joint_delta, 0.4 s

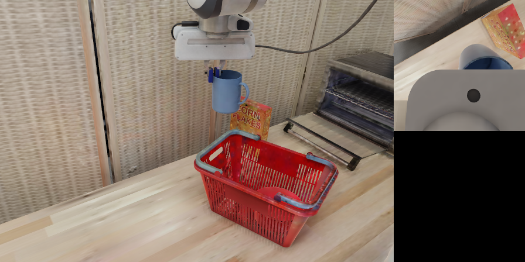R joints 11 10 -9 -118 2 128 73, 579 18 264, 0 -1 -100, -44 -90 1, 4. Camera -89 518 570, 72 -49 -49, -55 -84 2

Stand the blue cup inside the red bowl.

R510416503406482510492496
